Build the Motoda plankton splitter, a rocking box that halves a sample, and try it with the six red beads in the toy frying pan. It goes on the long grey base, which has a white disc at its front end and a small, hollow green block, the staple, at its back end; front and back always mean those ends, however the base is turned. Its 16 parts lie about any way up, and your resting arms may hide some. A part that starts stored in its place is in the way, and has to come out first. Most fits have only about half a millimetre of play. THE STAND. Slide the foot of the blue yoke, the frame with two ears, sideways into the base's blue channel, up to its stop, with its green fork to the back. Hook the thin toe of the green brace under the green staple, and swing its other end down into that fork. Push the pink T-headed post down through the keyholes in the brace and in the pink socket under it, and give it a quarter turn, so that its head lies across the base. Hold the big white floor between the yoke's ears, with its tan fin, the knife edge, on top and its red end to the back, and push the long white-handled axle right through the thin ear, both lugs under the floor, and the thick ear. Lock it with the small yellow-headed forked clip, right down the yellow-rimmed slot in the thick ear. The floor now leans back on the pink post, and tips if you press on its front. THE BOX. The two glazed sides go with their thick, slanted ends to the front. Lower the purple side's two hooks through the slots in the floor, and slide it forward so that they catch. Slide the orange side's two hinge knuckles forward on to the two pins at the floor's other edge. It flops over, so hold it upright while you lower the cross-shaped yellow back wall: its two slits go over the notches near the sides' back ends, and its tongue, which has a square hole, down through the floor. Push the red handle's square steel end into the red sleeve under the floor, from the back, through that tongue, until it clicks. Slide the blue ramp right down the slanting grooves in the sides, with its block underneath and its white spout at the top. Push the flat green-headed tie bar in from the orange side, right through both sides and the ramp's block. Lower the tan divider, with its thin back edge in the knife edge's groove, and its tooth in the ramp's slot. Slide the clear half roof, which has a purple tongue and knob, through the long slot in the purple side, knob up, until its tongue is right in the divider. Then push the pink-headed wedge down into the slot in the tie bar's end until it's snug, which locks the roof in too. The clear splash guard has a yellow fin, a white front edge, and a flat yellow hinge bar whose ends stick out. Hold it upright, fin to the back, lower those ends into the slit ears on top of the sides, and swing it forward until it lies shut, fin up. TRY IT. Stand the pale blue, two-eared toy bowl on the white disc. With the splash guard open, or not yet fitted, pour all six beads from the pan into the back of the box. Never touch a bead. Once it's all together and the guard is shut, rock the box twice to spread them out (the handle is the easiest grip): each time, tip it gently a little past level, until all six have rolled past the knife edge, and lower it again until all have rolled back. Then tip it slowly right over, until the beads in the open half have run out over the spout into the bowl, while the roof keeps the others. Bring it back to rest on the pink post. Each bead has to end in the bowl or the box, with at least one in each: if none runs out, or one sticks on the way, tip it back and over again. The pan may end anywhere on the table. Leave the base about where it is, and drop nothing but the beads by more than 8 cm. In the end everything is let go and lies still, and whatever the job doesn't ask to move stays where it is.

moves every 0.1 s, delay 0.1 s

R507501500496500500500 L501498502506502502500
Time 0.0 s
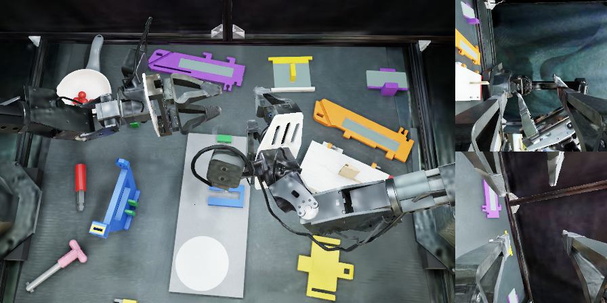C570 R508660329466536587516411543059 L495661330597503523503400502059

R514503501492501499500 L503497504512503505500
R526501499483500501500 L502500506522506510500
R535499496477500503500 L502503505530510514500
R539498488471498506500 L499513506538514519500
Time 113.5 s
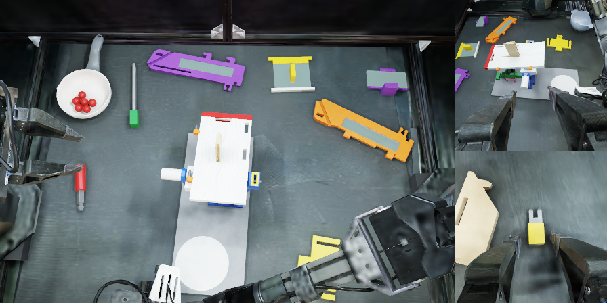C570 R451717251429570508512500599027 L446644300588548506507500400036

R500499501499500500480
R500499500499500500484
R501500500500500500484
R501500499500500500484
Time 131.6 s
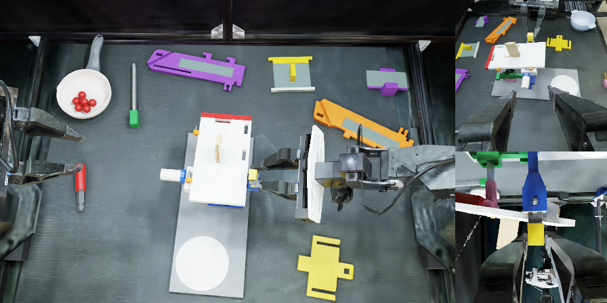C570 R506675302416553512488502401017 L446644300588548506507500400036

R502499499
R502498499
R499494499498502501490
R495488499498502503490
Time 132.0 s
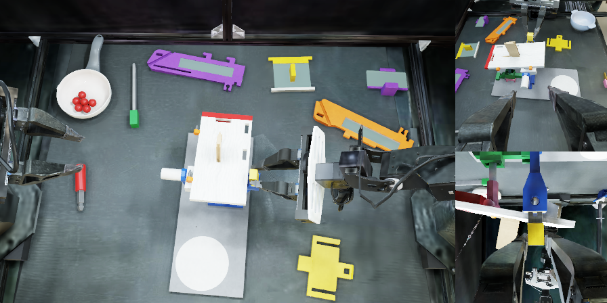C570 R507676302416553514487505401017 L446644300588548506507500400036

R495488499498501503490
R495488498498501503490
R494487499499501503490
R494486499499501503490
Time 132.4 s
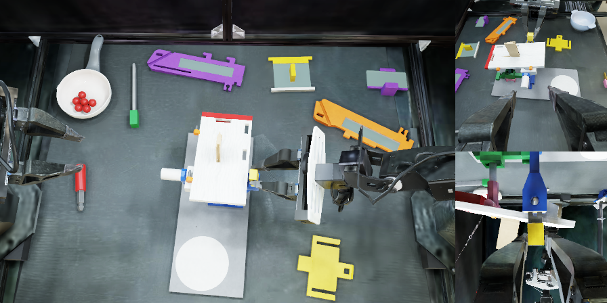C570 R507676302417553514486505401017 L446644300588548506507500400036

R494483499498501503490
R494480499498501504490
R495477498498500504490
R495475498499500505490
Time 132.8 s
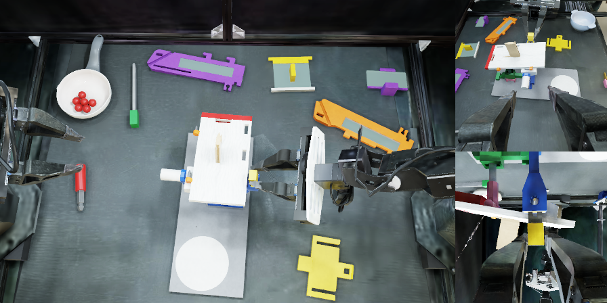C570 R506675302417555514487504401017 L446644300588548506507500400036

R497469497499500506490
R498464494499500507490
R499469494498500506490
R500478496498500504490
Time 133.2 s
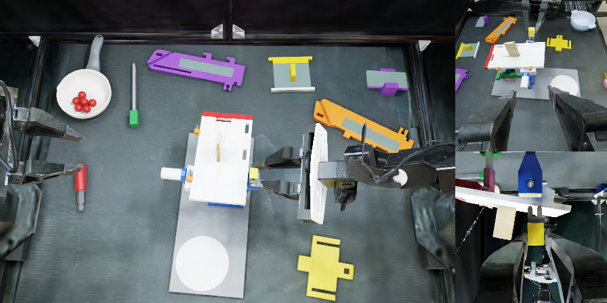C570 R507670301415552513488504401017 L446644300588548506507500400036

R501493500498501502490
R502507504499503499490
R502508503
R501506501
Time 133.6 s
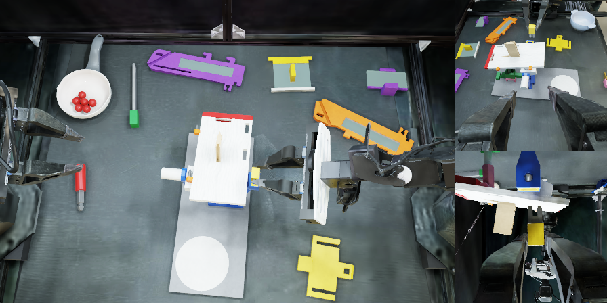C570 R507669301415551513486503401017 L446644300588548506507500400036

hold
hold
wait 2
R500499500
R500498501500500501490
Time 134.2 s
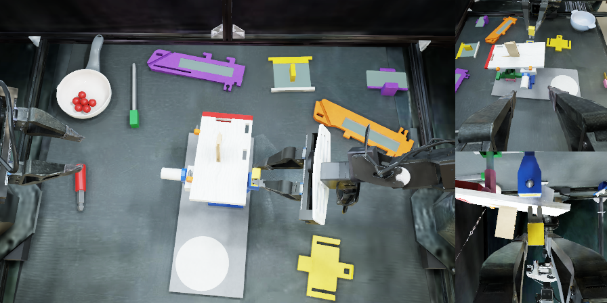C570 R508670301416552514485503401017 L446644300588548506507500400036

R500497501
R500497501499500502490
R501496502
R501496503
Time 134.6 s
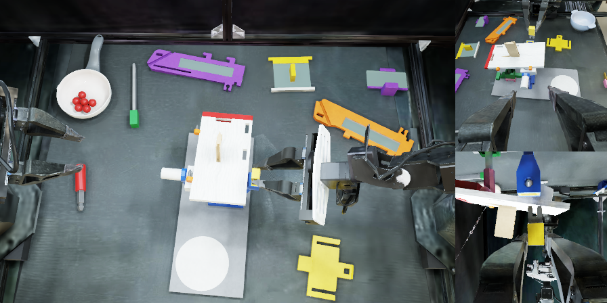C570 R507670301415552513485502401017 L446644300588548506507500400036

R501495503501500502490
R501495504
R501494504500500503490
R501494504
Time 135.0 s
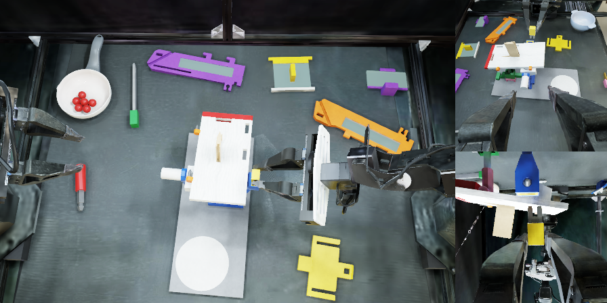C570 R507670300415551513486502401017 L446644300588548506507500400036

R501496505
R501496506
R502497506
R502498506
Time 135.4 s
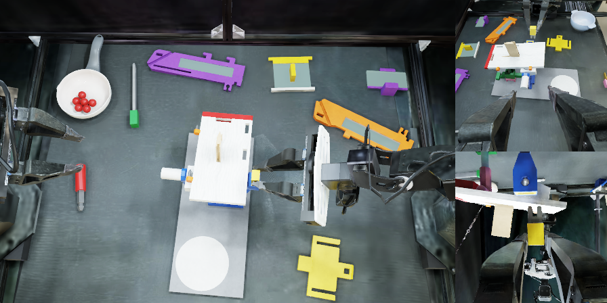C570 R507670300414550512487501401017 L446644300588548506507500400036

R501497506
R501497506
R501497507499502502490
R501497507499502503490
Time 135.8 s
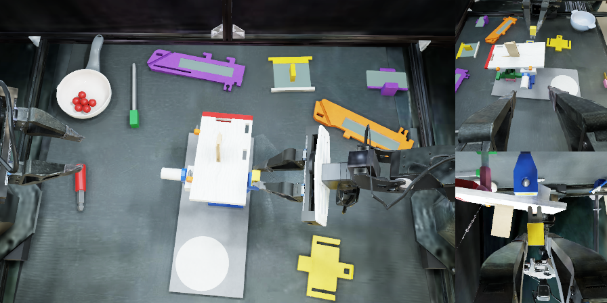C570 R507670300414550512488502401017 L446644300588548506507500400036

R501497506
R501497503
R500497502500500502490
R500497502
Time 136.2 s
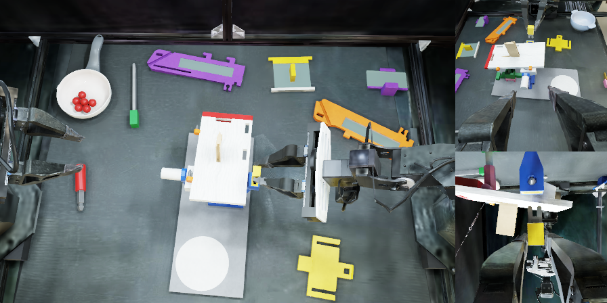C570 R508670302413548512487501401017 L446644300588548506507500400036

R500497502499500503490
R500497502499500503490
R501497503499499504490
R501496504499499504490
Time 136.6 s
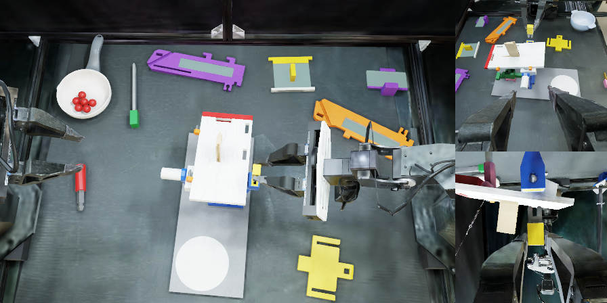C570 R508669302412546512487501401017 L446644300588548506507500400036

R500500502499499504490
R500505500498498503490
R499505500498498502490
R499506500498498500490
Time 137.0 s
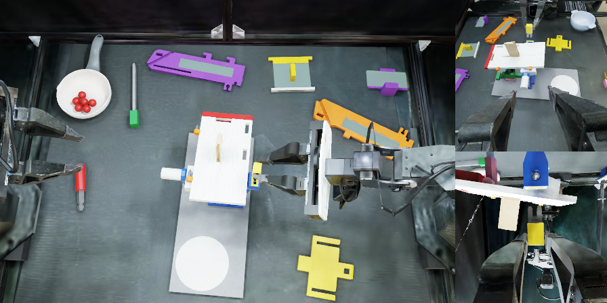C570 R508669303410542513486502401017 L446644300588548506507500400036

R500504499497498500490
R500504500497498500490
R500504500497498500490
R499503500497498500490
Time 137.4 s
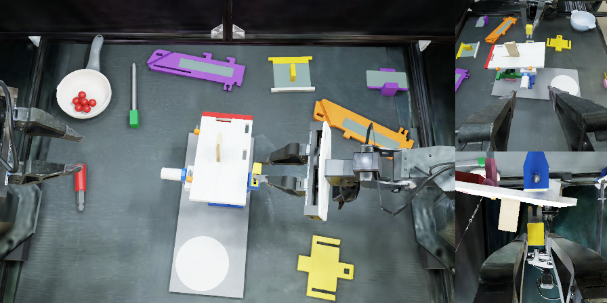C570 R508669303410541513486501401017 L446644300588548506507500400036

R500503500
hold
hold
hold
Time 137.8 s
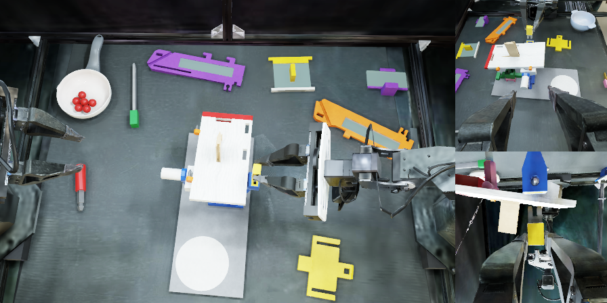C570 R508670303410542513486501401017 L446644300588548506507500400036

hold
R500498501499500500490
R500493504
R500497502
R499499501500499501490
R498498500
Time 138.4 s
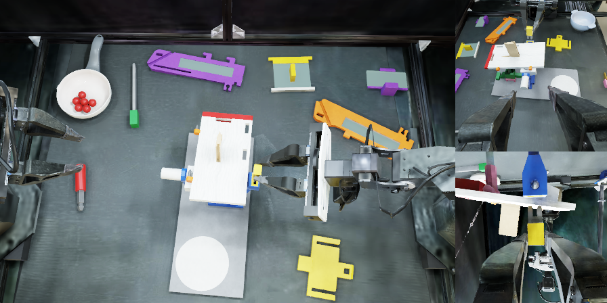C570 R508671303411543513486500401017 L446644300588548506507500400036

hold
hold
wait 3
R499501500
R499503500
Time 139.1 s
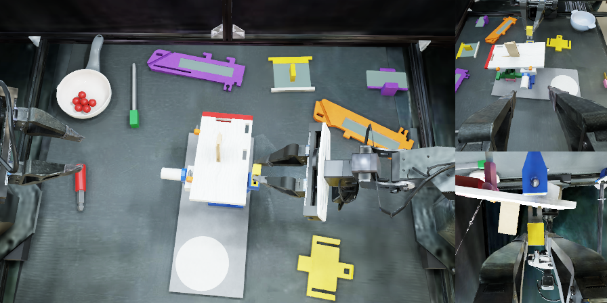C570 R508670303410542513486501401017 L446644300588548506507500400036

R500506500
R500510499500498500490
R500508499
R501504500
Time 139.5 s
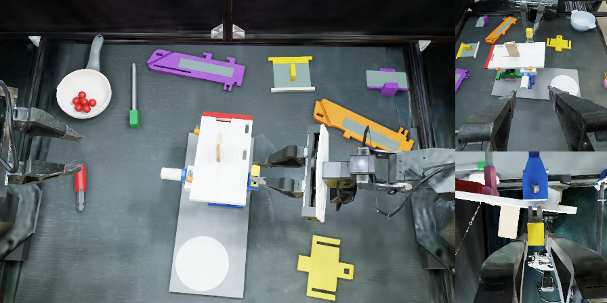C570 R507672303410542513487501401017 L446644300588548506507500400036

R501502500
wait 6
R500501500
hold
hold
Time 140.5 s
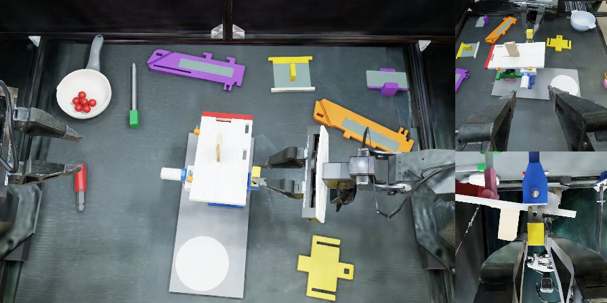C570 R508673303410542513487501401017 L446644300588548506507500400036

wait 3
R500502500500500500490
R500504499
R500505499
R500506499
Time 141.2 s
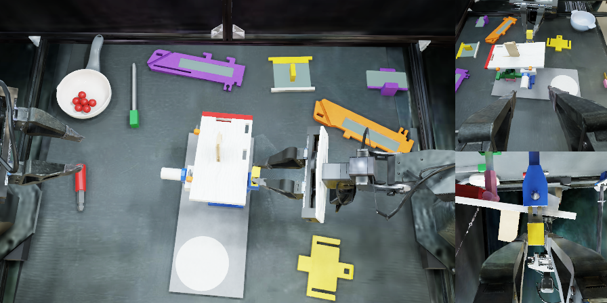C570 R507674303410541513486501401017 L446644300588548506507500400036

R500506499
R500506499
R501506499
R501506499
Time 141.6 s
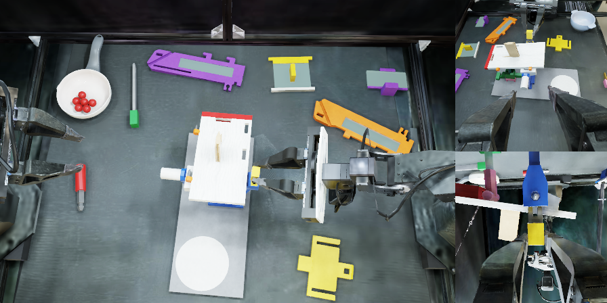C570 R507673303409540513486501401017 L446644300588548506507500400036

R501505499
R501506499
R501506499
R501506499
R501506499
R501506499
R501506499
R501506499
R501506499
R501505499
R501503499
R501503499
R501502499
R501502499
R501501499
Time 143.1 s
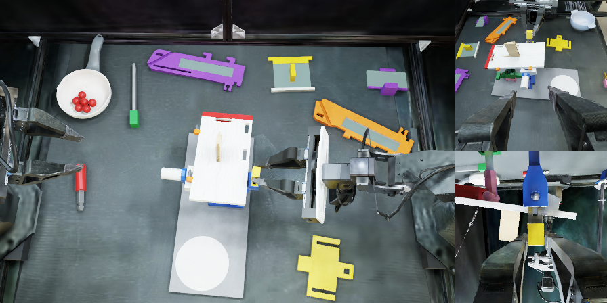C570 R508674303409541513486501401017 L446644300588548506507500400036

R501501499
R500502499
hold
hold
hold
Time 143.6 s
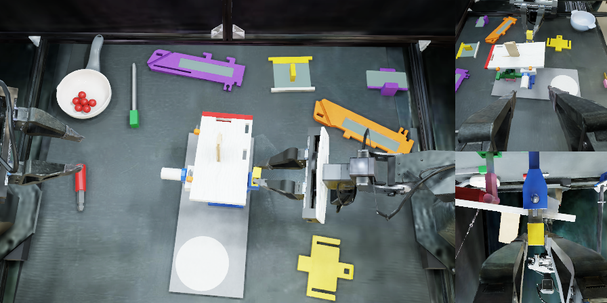C570 R508675303410542513486501401017 L446644300588548506507500400036

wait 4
R500501499
R500503500
R500506500
R501510500
R501512500
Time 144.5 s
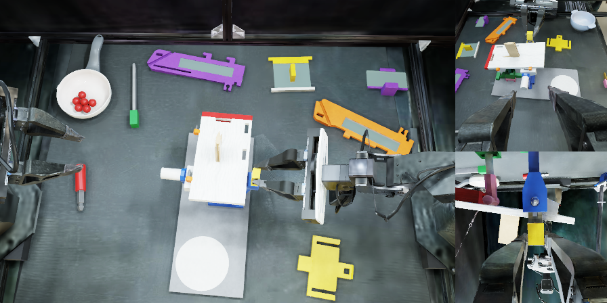C570 R508675303410541513487501401017 L446644300588548506507500400036

R501513500
R502514500
R504514500499500496490
R504512500499500496490
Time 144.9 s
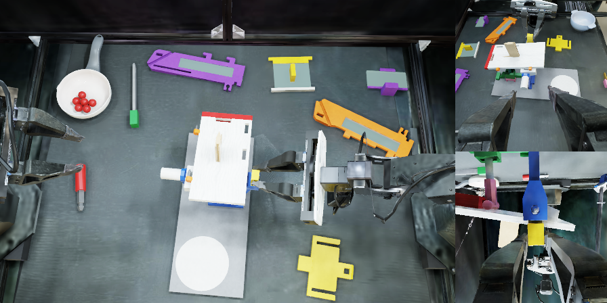C570 R507678303409541513487502401017 L446644300588548506507500400036

R504508500
R502504501499500499490
R501501501499500500490
hold
R501502501
R501502501
hold
R501501501
R501501501
R501501501
R501501501
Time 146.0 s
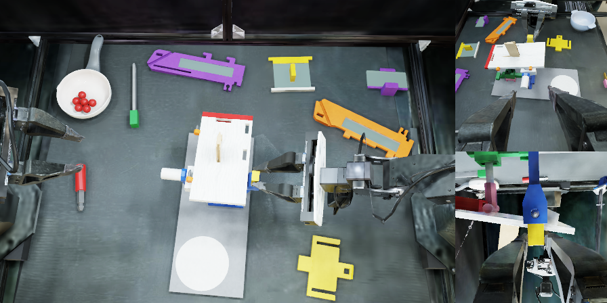C570 R508678302410541512487501401017 L446644300588548506507500400036

R501501501
R501501501
R501501501
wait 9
R501500500500500500518 L505500505499497502500
R501501500500500500518 L511501511497494503500
R500500500500500500515 L519506524495487507500
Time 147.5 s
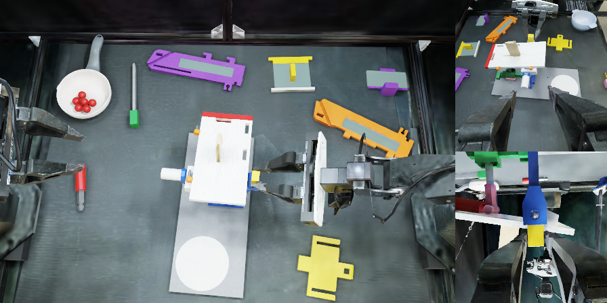C570 R508679302410542512487501401026 L447644301587549507508499400036

R498497501 L526511533492481510500
R498496500 L533517542490476513500
R498497500 L537521547490474514500
R505494499 L538524549490474514500
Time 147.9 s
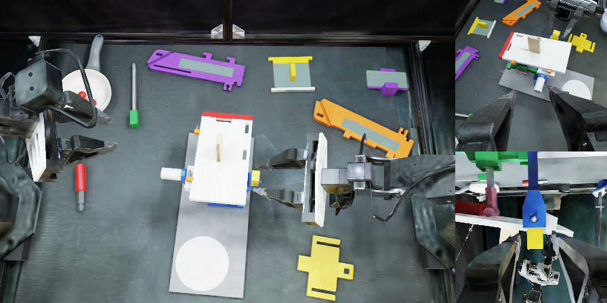C570 R508680302410543512487501401034 L457650312576562520532490406036

R513492498501501501500 L537527549490474514500
R516489498503500501500 L536529548490474514500
R515488496504499500500 L536532548490475513500
R507484496510496499500 L534534547491476512500
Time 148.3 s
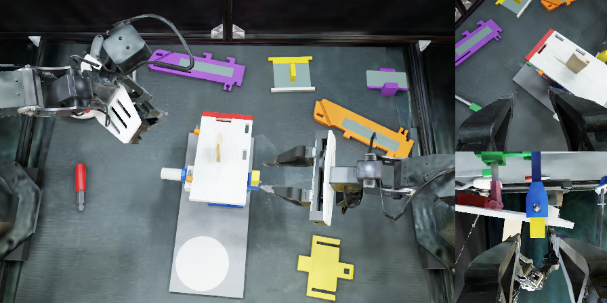C570 R512676303410541514486503401034 L471662328554578531563487423036

R500482496516494499500 L533535546491476512500
R499482497525490497500 L531537544492477512500
R499480498532487495500 L531538543492478511500
R503480498538483493500 L529539541492479510500
